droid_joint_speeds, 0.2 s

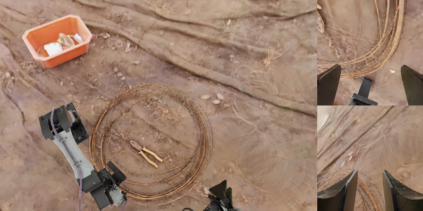R joints -9 100 32 67 -22 34, 443 -299 260, 97 22 -2, 17 -81 -57, 36. L joints -89 111 75 -55 -16 -17, 41 -2 156, 27 1 -96, -92 -30 -27, 86. Camera 161 -242 1381, 18 32 -93, 87 -50 0

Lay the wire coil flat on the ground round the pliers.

[0.00, 0.00, 0.00, 0.00, 0.00, 0.00, 0.60, 0.00, 0.00, 0.00, 0.00, 0.00, 0.00, 0.00]
